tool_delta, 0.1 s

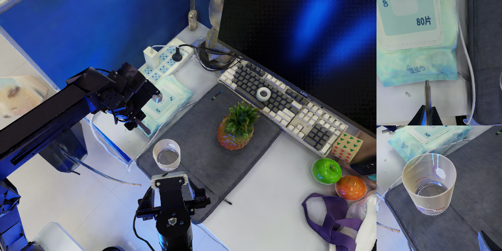R -39 626 95, -13 57 81, 99 0 16, 87. L -147 658 290, 14 98 16, 70 2 -72, 5. Camera 773, 1 92 38, 100 -1 0

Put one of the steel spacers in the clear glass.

R500500500500500500501 L498532485501495487495
